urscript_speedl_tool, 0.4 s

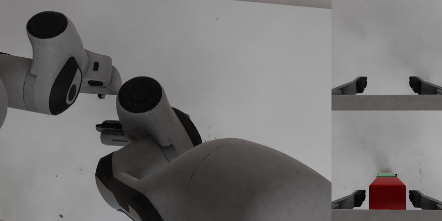R -38 771 227, 1 100 0, 100 -1 -7, 78. L -205 780 364, 0 100 0, 100 0 -6, 77. Camera 898, 0 93 38, 100 0 0

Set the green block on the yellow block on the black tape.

speedl(in_tool([0.001, 0.001, -0.051, 0.00, 0.00, 0.00]), a=5) # right
rq_move(0) # right
speedl(in_tool([0.000, 0.000, 0.000, 0.00, 0.00, 0.00]), a=5) # left
rq_move(0) # left
